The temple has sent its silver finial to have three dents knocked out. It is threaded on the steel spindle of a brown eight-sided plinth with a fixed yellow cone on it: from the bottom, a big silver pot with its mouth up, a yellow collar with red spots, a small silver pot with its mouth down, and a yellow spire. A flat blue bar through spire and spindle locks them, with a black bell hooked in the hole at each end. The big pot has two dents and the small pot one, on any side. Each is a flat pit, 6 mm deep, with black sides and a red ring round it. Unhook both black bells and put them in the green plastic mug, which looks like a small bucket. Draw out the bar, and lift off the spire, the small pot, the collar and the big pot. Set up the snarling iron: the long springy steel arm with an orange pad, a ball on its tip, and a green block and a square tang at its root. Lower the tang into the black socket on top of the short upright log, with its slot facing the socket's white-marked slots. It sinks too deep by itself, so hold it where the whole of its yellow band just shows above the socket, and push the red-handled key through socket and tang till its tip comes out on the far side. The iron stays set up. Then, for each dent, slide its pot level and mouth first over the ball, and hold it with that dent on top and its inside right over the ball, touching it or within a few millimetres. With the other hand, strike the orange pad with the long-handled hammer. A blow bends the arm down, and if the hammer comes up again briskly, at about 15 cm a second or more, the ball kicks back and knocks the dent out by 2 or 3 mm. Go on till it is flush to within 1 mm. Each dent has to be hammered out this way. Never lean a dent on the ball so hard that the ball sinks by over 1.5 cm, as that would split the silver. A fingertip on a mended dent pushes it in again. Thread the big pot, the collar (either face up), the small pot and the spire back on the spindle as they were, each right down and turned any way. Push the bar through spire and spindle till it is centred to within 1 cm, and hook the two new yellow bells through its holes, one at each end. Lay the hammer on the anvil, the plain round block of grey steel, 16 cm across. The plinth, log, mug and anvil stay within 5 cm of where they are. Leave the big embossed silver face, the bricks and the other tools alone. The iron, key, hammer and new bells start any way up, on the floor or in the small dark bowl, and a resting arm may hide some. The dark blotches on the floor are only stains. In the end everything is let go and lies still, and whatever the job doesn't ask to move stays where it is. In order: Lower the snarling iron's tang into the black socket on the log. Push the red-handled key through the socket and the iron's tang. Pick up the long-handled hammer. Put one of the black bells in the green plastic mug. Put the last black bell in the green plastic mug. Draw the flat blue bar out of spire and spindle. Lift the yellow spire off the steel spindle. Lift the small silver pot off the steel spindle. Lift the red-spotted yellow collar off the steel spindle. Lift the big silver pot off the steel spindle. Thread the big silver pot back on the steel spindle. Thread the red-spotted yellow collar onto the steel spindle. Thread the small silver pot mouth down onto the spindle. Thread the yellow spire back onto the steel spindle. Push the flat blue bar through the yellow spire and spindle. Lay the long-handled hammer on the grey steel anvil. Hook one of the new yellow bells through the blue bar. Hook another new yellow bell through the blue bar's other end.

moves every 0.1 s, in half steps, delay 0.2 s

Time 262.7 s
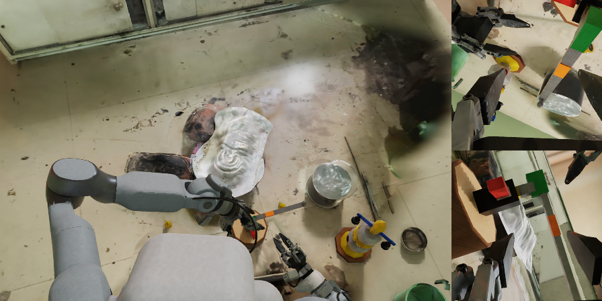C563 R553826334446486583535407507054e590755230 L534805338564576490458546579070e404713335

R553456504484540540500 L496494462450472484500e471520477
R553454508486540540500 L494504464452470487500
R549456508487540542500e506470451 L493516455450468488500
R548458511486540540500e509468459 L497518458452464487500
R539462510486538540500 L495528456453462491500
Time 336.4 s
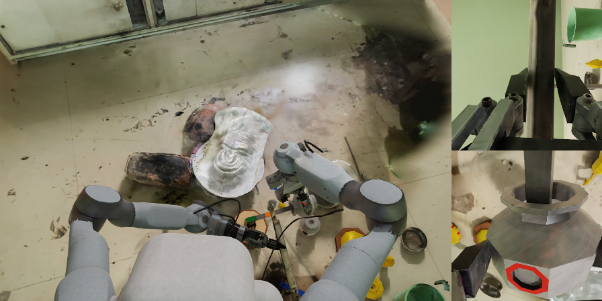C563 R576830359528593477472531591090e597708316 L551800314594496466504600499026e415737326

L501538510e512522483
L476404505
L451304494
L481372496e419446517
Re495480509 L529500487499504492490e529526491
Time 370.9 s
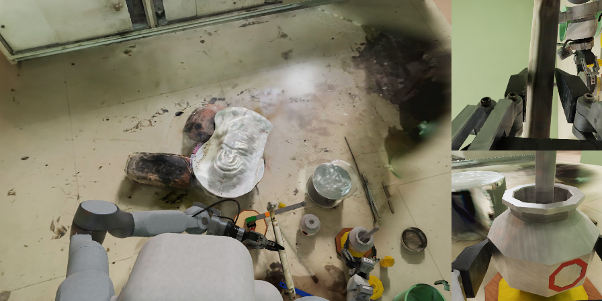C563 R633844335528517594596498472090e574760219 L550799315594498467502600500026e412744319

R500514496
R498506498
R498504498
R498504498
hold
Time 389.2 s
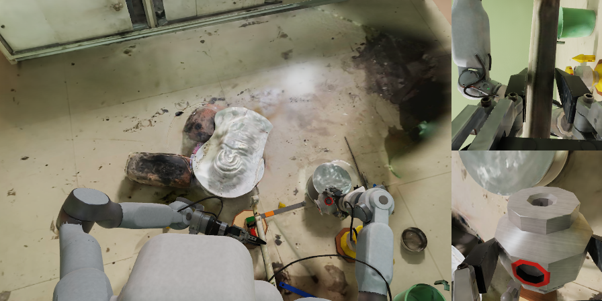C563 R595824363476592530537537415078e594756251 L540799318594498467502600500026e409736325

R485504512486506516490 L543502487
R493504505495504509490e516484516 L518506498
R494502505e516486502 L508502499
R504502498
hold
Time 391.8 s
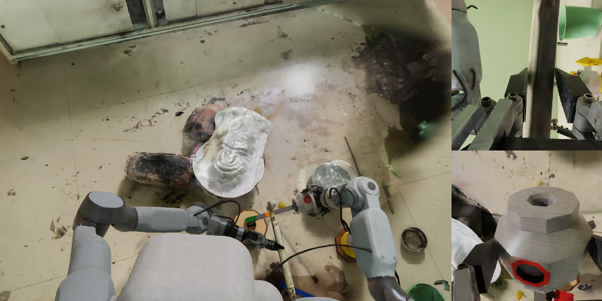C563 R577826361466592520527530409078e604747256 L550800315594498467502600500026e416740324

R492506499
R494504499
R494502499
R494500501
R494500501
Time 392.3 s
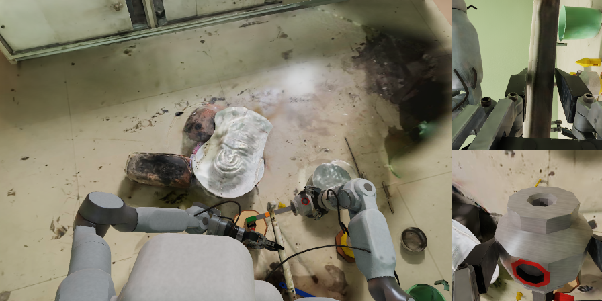C563 R576828360466592520527530409078e605747256 L550800315594498467502600500026e415740324

hold
hold
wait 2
L510556503
L521610506
L514590502
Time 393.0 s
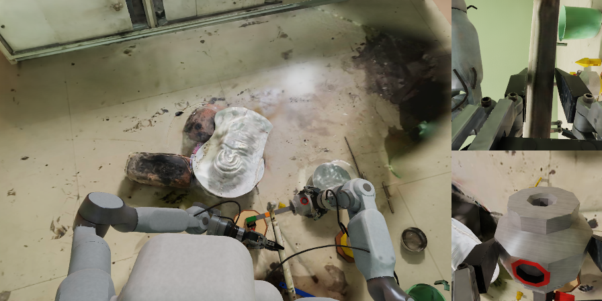C563 R576828360466592520527530409078e605747256 L551802316594497467503600500026e417741323

L499540506
L472410503
L453308491
L481374496e415452514
L529496487499504492490e525528487
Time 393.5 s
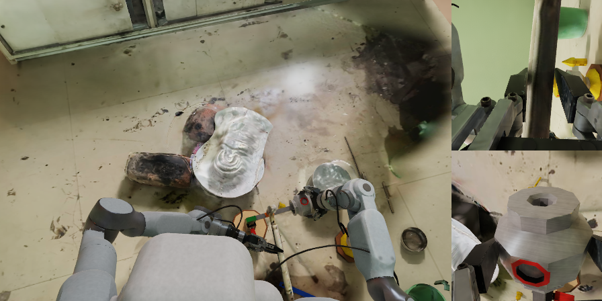C563 R575828360466592520528530409078e605747256 L547801317595502469497600500027e421745321

R502502502 L531616486
R502504502 L521646508
L512594515
L501540510
L474408501
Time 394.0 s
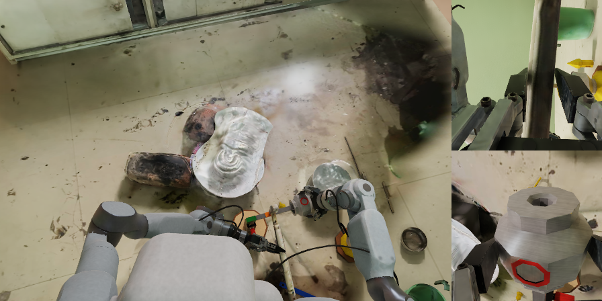C563 R576828360466592520527530409078e604747256 L553813315594498467502600499027e420745320

L452304489
L479368494501502494490e415450514
L527490487501504490490e527522491
R500502500 L533614486
R500504500 L521654506
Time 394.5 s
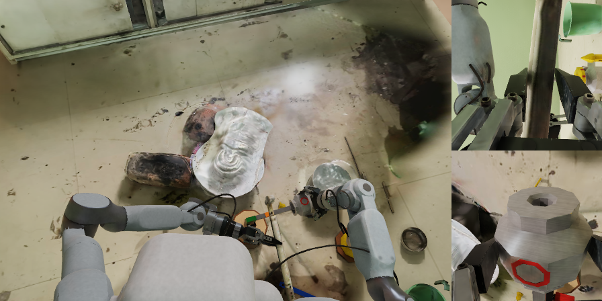C563 R576828360466592520527530409078e604747256 L550796315594497467503600500027e411741322

L510600515
L499542512
L474404501
L452300489
L479364492501502494490e413448516
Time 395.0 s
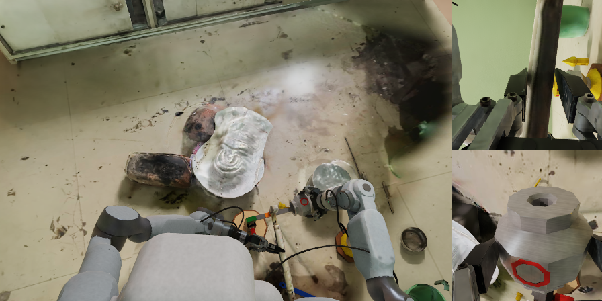C563 R576829360466592520527530409078e604747256 L551812315595501468498600499027e423749318

L527486487501506490490e526518495
L522552483
L500536504
L497502508
L500496502
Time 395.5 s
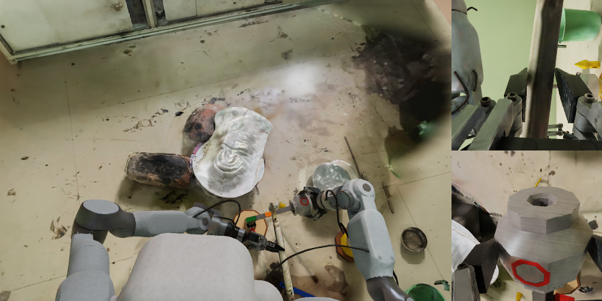C563 R576829360466592520527530409078e604747256 L550801315594499467501600499027e413744320

L502496502
L502496502
L502496502
L502496502
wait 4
R504488502 L501496490496496502490
R508478503 L502494482491490505490
R532476512 L503490457477482513490
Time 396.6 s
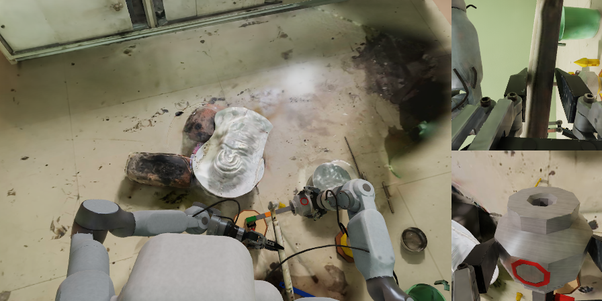C563 R575829360466592520527530409078e605747256 L551800315595499468500600498027e411744318

R553478520 L505488439466474520490
R571488520 L500490428460470523490
R575496522 L496498432458468523490
R570480510503500488490 L484522449456468523490
R562462499507500473490 L478542462456468523490
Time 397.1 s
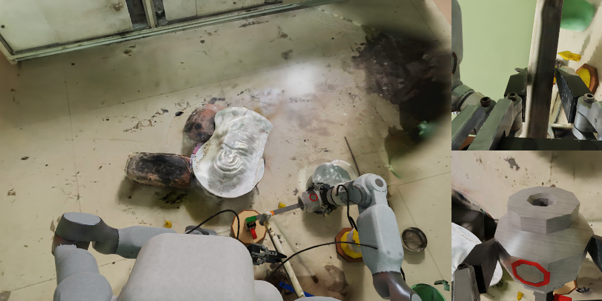C563 R587825364466592520528530409078e608743257 L551801306599513493486594468027e400746309

R551432484515498456490 L470564481457466525490
R539412473520496445490e554428427 L466572488457466527490
R532404466521494441490e554416429 L465574496459468527490
R532408462521492441490 L468572498459468525490
R533420456522492443490 L466574504459466525490e498526448
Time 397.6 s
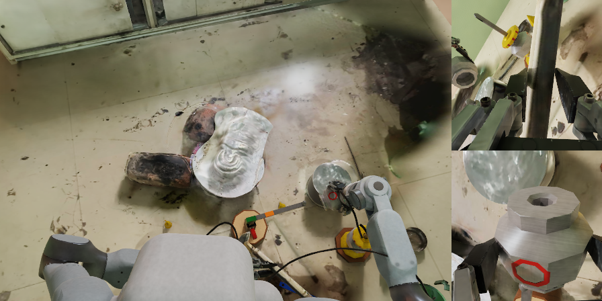C563 R605809360506595532539527412078e616730248 L544817303591538515483569430027e394752297

R541424455521492441490 L466574504457466525490e504528449
R546434448519494441490 L471572507457466525490
R550442444518494444490 L473570511459466525490
R555460439518496444490 L472572515459466525490
R559472437517496442490 L469576514459466527490
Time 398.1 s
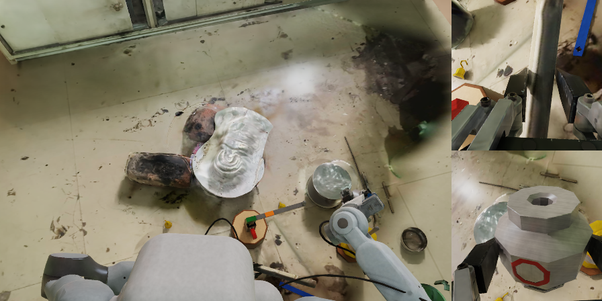C563 R620789349552570550556517419078e624713236 L534837307572566522499533406027e396758287

R557504433512498446490 L470570518463468524490
R557522437512498450490 L474564515464470522490
R547530450508500467490e465558444 L479548510474478515490
R534528462504502479490e465554444 L489532505485488508490
R520506484503502490490 L494518497493496505490
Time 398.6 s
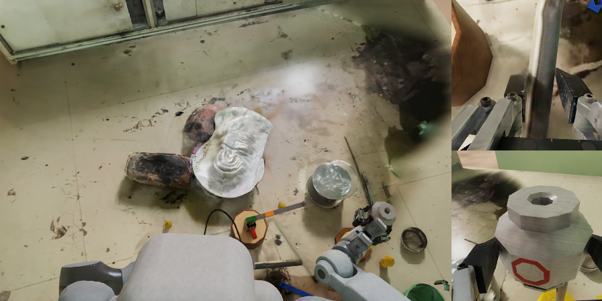C563 R633786336573532560563501422078e623711230 L527853312551585515522504403027e404763283

R509500495 L499508492e503500508
R504494502 L501502492
R502494502 L501502494
R502496502 L499502494
R500496502 L499502494
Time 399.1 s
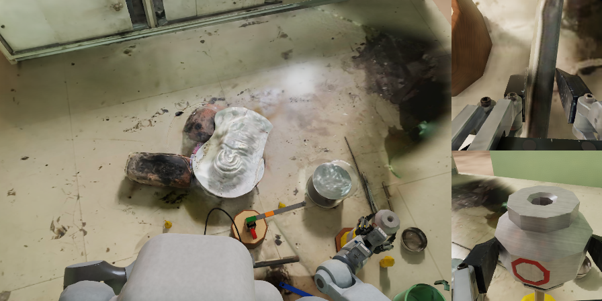C563 R636787333575528560562499422078e619716224 L526855313548586514524502403027e406764283

R500496502 L499502494
L500502496
hold
hold
hold
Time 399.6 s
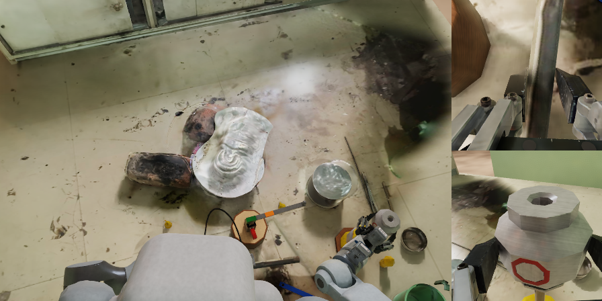C563 R636787334575528560562499422078e618718223 L526855312549586513524501403027e407764283

R500506500 L498512500
R500512500 L498520500
R500532498e471544473 L498532498
R500548498e460558466 L504536498
R505566491 L504534496e512500517
R506572495 L502528496e510498521
R502552496 L502512504
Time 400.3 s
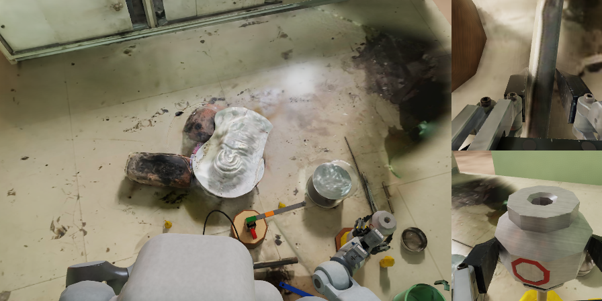C563 R636794334575527560563500422078e613725220 L526863311549586513524501403027e408764283

R502546498e468538488 L503506506
R500548502e462544488 L504506504
R503550494 L504504502
R504538498 L504502500e504494520
R500534500 L504500500500500500525e503492522
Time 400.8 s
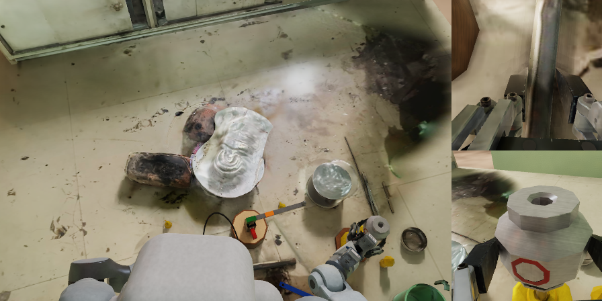C563 R636807334575527560562499422078e606735218 L526865312549586513524501403027e409764286

R500534498 L500500502500500500525
R500536498e471528493 L494490501500500500521
R498546496e467532492 L486482498500500502506
R499544492 L475460495500500502540
R502528502 L473444495500500500540e458474519
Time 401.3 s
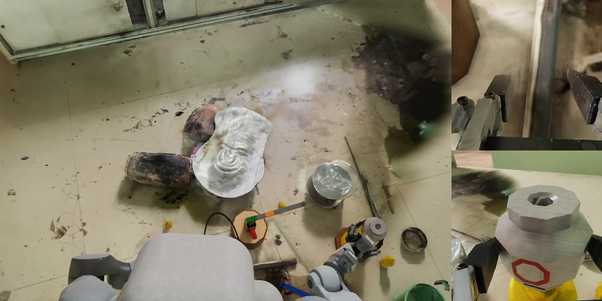C563 R635815333575528560562499422078e602740218 L525863312549586513524501403050e407762289

R500524500 L481452494498500498540e467474526
R500518500 L486458498500500500522
R500516500e479516494 L485464496500500502510
R500514500e477516493 L489466495
R502510500 L490472499e485478528
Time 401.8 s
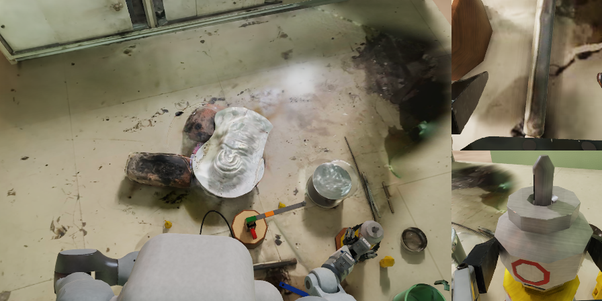C563 R636820334575527560562499422078e598744218 L521852310549586513524501403101e400758291

R502508500 L490480501e488476536
R500508500 L490484501
R500506500 L494492497
R500504500 L492494497
Re485508492 L490492499e496478535
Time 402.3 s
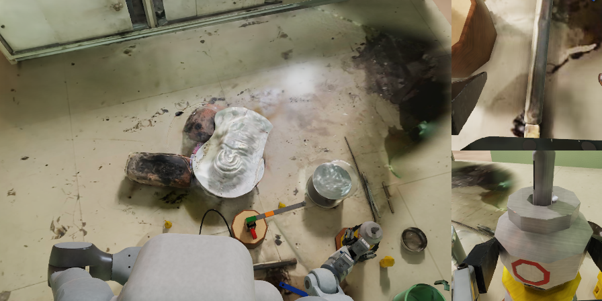C563 R636821334575527560562499422078e595746217 L520846310549586513524501403101e397754296

Re483510492 L490490499e495472543
L490488503
L492496499
L494500499
L494504499e500488518
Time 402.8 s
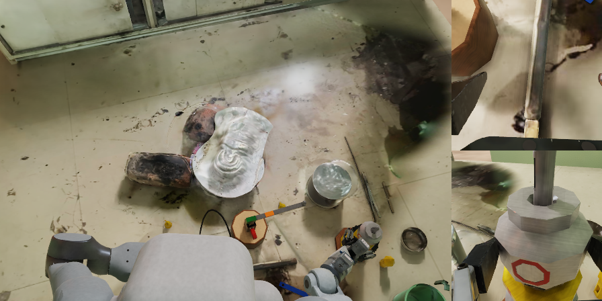C563 R636822334575527560562500422078e594747217 L519843310549586513524501403101e397751300

L494504499e500488518
L494502503
L498502498
hold
hold
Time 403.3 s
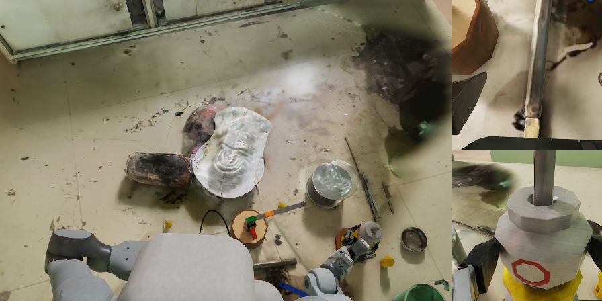C563 R636822334575527560562500422078e594747217 L518844310549586513524501403101e397750302

hold
hold
hold
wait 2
R500500500500500500524 L482498502
R500500500500500500524 L464498504500500502500
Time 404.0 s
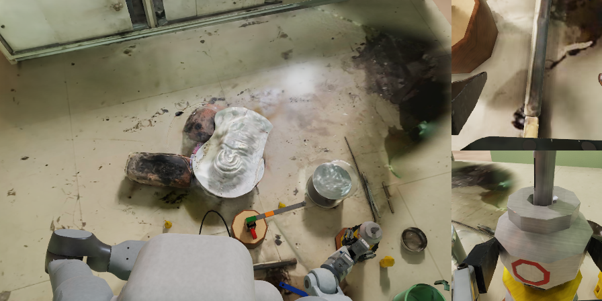C563 R636822334575527560562500422078e594747216 L518844310548587513524501403101e395748303

R489496489498500500521 L418498507499502508500e450448520
R473494479498500502507 L392492508499504510500e434428524
R446486454 L371490515499506512500
R428482434498500504500e473482439 L370488509497506510500
R443510406491496513474e485456425 L369488513499504510500
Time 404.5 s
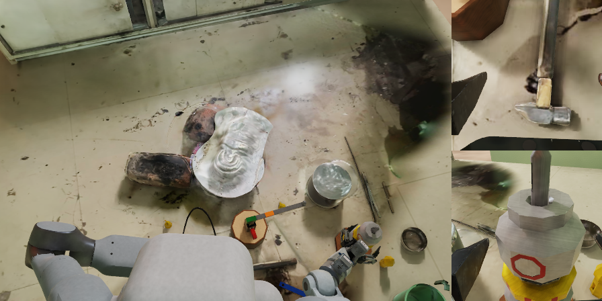C563 R632819330576527560562499422101e594743212 L497843311543590511521501402101e384737304

R473530388486494520474 L368490511499504510500
R520546395480492520481 L368490509497504512500
R544560410478492523495 L366490511497502512500e444418472
R576564441480492520500e537442492 L371488513499502510500
R592570461478492521500e533460506 L366490511499504512500
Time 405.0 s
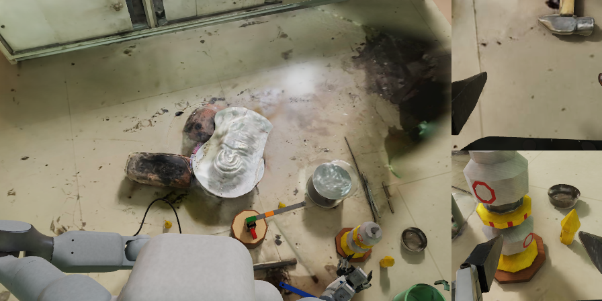C563 R629829306566547559566500425075e597730201 L464840314535593507518501402101e366717298

R606558498480494518500 L366490511497504512500
R606546526482492516500 L367490513499502512500
R578526533489494509500 L363492516499502512500
R555514520493498505500 L362492512497502512500
R519514506 L365492516499502512500
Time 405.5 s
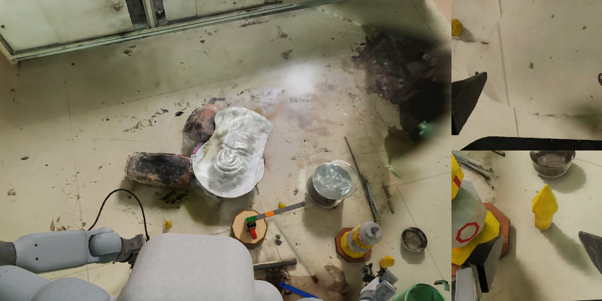C563 R651843306552566554572500430075e607723206 L430838316526596504513501401101e356701286

R508502503 L371492515499502512500
L404496509499500510500
L437496509501500506500
L472498501
L486500502
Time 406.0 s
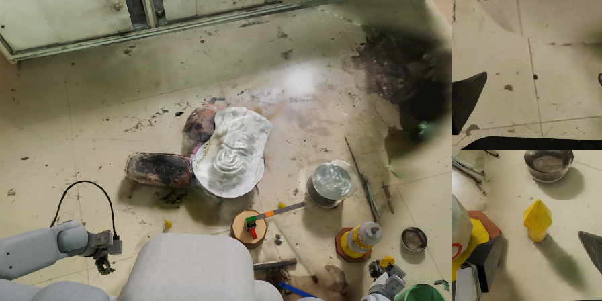C563 R654845307551568552572500430075e609723209 L405836319519598503510501401101e352692276

hold
hold
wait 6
R507508505500500500481
R514516513500502500481
R525526521500504498486
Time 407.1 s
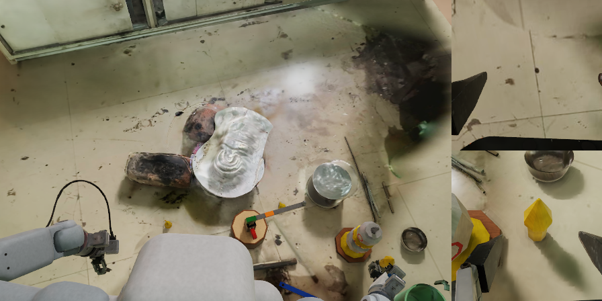C563 R654845307550569552572500431070e608724210 L403836319518598503511502401101e352692275

R527534525
R527534523
R527532521
R522528516
R519524512
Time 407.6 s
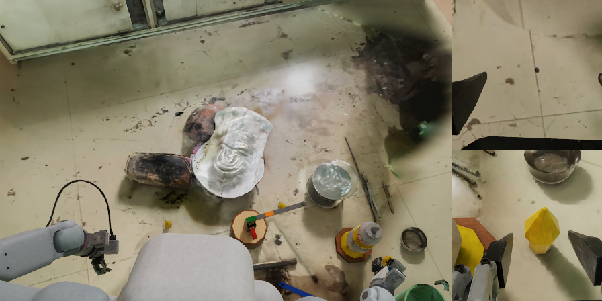C563 R659852313551569552571499430056e607731215 L403836319518598503511502401101e352692275

R513514505
R504506502
R500502500500502500460
R500502500502502500460
R500502500502500502460
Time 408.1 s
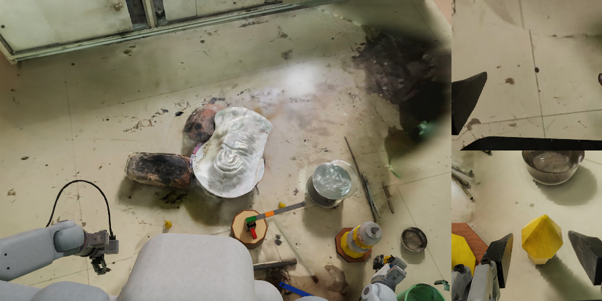C563 R662855315552568551571499429045e606735218 L403836319518598503511502401101e352692275

R500502500500500502463
R500502498500500500463
R500502498500500500463
R500484498
R500468498
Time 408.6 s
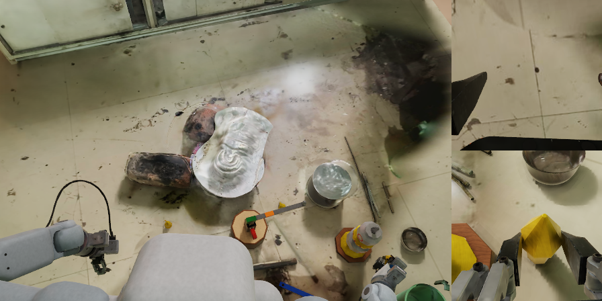C563 R661855315552568552571500429038e607733217 L403836319518598503511502401101e352692275

R498426500
R494394503
R481376494
R468372484e516398446
R461372478e499402440
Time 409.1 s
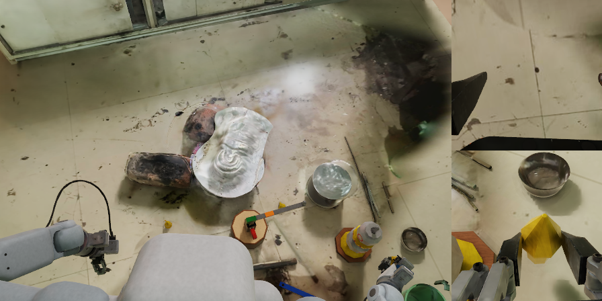C563 R661838311552569550570499428038e610720210 L403836319518598503511502401101e352692275

R463370478
R460370486
R459370493
R452372520
R446374540e470482463
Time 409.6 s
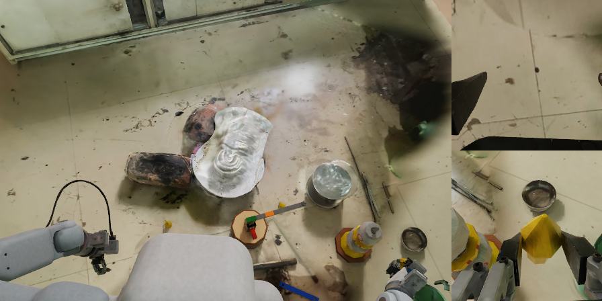C563 R652807304552569550570499429038e609699198 L403836319518598503511502401101e352692275

R440390575e496512496
R440408593
R445440615
R450468623
R466490590
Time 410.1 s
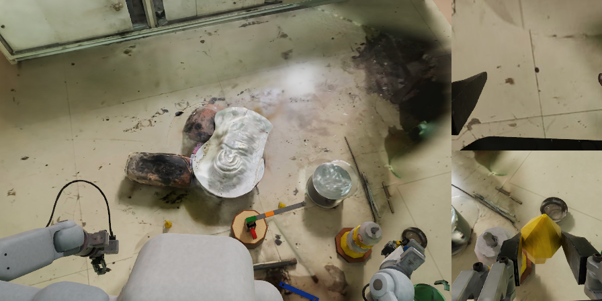C563 R640784320552569550570499428038e609697198 L403836319518598503511502401101e352692275

R483498558
R497504525e514510531
R499498512e503510510
R502498504
R502496502
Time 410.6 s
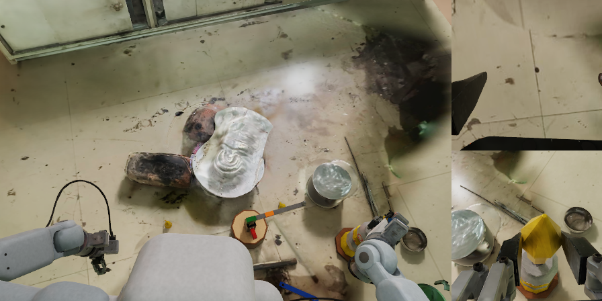C563 R634784333551569551571500429038e619699212 L403836319518598503511502401101e352692275

R502496504
R500496504
R500496504
R500496504
R500496502
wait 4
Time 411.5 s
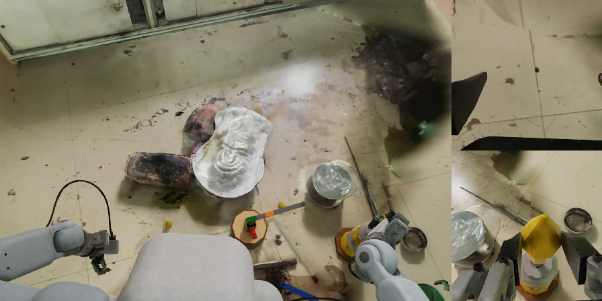C563 R635783333552568552571500429038e619699213 L403836319518598503511502401101e352692275

R500506500498502500490
R500512500
R500520502496500500490
R502528500
R504530500
R502532498
R502532498
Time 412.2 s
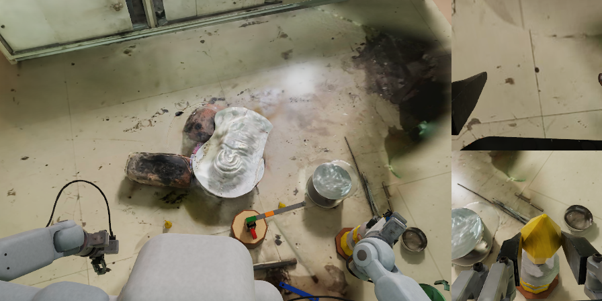C563 R635788333552569550570499429038e621699217 L403836319518598503511502401101e352692275

R502530498
R502520498
R502518500
R502518500
R502520498
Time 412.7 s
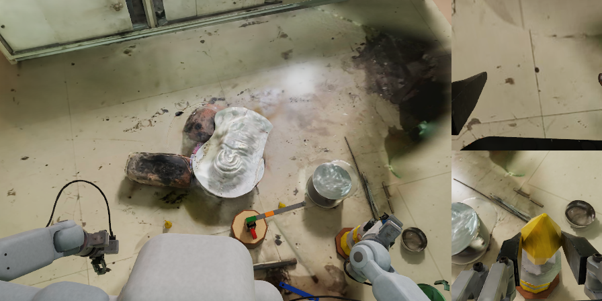C563 R635794333552569550570499429038e623698221 L403836319518598503511502401101e352692275

R502516500
R502514500
R502516500
R500518500
R502510500e500506502
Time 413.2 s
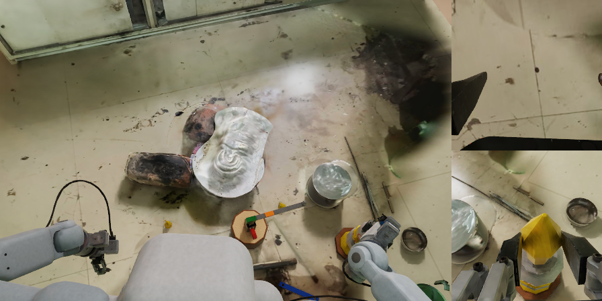C563 R635798333552569550570499429038e624697223 L403836319518598503511502401101e352692275

R502504500e498508496
R502504498
R502504498
R502504498
R500504498
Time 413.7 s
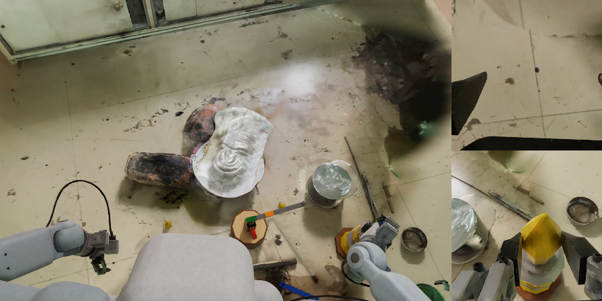C563 R635798333552569550570499429038e624698224 L403836319518598503511502401101e352692275

R500504498
R500504498
R502504498
R502504498
R500504498
R500504500
R502504500
R502504498
R502504498500500500519
R500504498500500500519
R500504500500500500516
R502504498498500500505
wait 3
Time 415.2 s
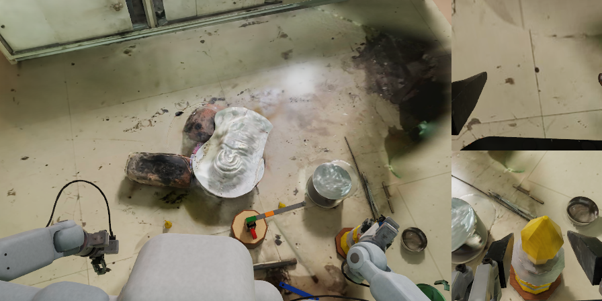C563 R635799333552569550570499429055e624698223 L403836319518598503511502401101e352692275

R491492491
R484480484
R461482462499508510491
R443488446498516518491
R437526443496524533493
R441558446495532541500
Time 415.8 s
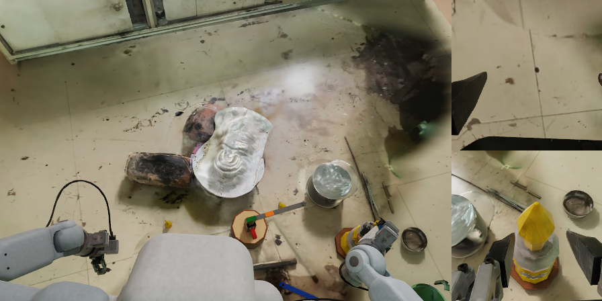C563 R629796326551573545565502424048e621701217 L403836319518598503511502401101e352692275

R450572447493536543500
R453578445493538543500e468556469
R456580447493538543500e462562464
R451582443491538545500
R455580445493538543500
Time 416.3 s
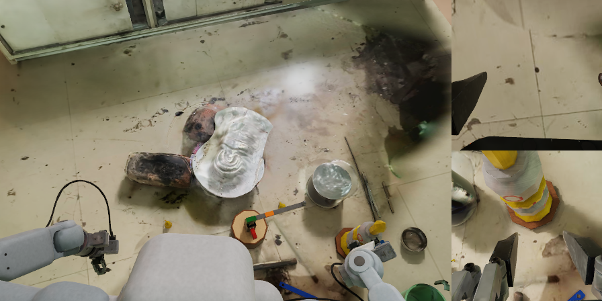C563 R614816310528592527534517407046e614710209 L403836319518598503511502401101e352692275

R455580445493538543500
R455582443491538543500
R457582444491538543500
R455582443491538543500
R455584441491538543500e433566476
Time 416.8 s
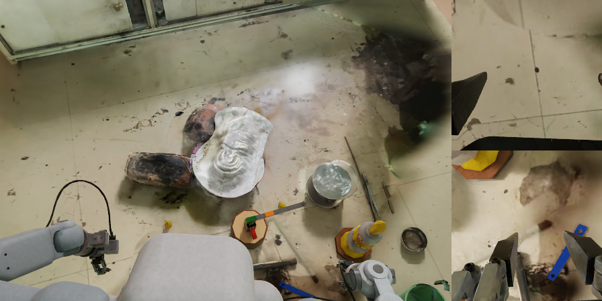C563 R600837296495599516493515401046e603723202 L403836319518598503511502401101e352692275

R460578446492536539500e423572481
R464570452492534537500
R478548470495524525500
R489534477496514515500e446548500
R491514491499506508500e454538499
